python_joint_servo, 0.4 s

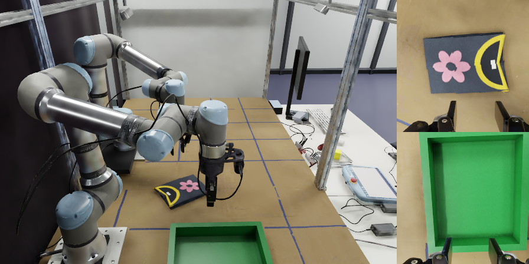R joints 70 -99 106 -98 -90 -17, 448 -391 290, 0 0 -100, -3 -100 0, 46. L joints -126 -93 -105 -73 91 28, 325 -15 229, 0 1 -100, -89 -46 0, 46. Camera 393 -1074 903, 2 88 -48, 100 -2 0
right.servo_j([1.228, -1.721, 1.851, -1.711, -1.576, -0.299])
right.gripper.move(0.046)
left.servo_j([-2.194, -1.615, -1.841, -1.273, 1.592, 0.483])
left.gripper.move(0.046)

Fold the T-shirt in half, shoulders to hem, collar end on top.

left.servo_j([-2.182, -1.609, -1.834, -1.284, 1.578, 0.491])
